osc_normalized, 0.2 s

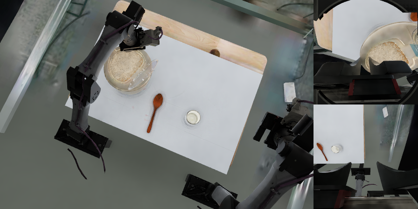R 273 -356 310, 47 0 -88, 1 -100 0, 87. L 425 259 149, 11 -16 -98, -89 -45 -3, 26. Camera 67 -14 1227, 16 6 -98, 39 -92 1

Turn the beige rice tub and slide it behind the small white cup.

[0.000, 0.000, 0.000, 0.000, 0.000, 0.000, -1.00, 0.057, -0.037, 0.001, -0.028, 0.006, 0.197, 1.00]
